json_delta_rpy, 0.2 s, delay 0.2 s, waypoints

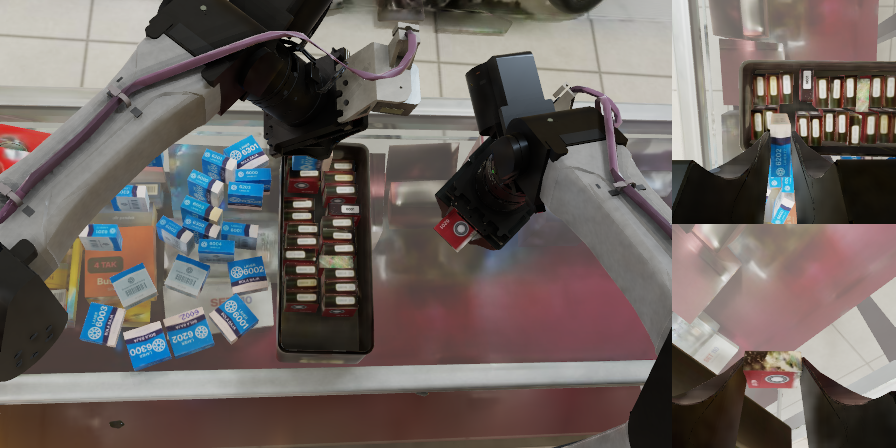R 308 -254 76, 24 -15 -96, -72 -69 -7, 39. L 363 -86 152, 0 -65 -76, -100 2 -2, 15. Camera -4 12 853, 36 -14 -92, -5 -99 13

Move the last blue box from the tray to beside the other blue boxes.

{"right": {"position": {"x": 35.2, "y": -38.8, "z": -18.4}, "rotation": {"roll": -32.6, "pitch": -19.7, "yaw": 23.3}, "grip": 0.00}, "left": {"position": {"x": 12.6, "y": 135.1, "z": -4.8}, "rotation": {"roll": 3.3, "pitch": 1.7, "yaw": 31.8}, "grip": 0.00}}
